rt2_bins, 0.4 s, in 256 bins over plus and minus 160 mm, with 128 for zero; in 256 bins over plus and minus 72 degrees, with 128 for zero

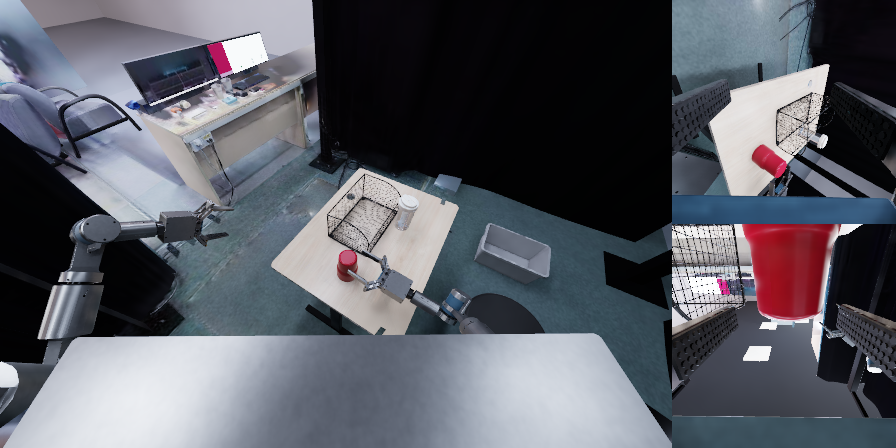R 477 -66 128, 57 82 4, -82 57 0, 92. L 573 382 250, 60 -50 -62, 53 -33 78, 92. Base. Camera 53 -2 886, 62 1 -78, 0 -100 -1

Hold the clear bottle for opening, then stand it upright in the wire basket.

0 122 118 140 128 128 128 0 128 128 128 128 128 128 3 128 128 128
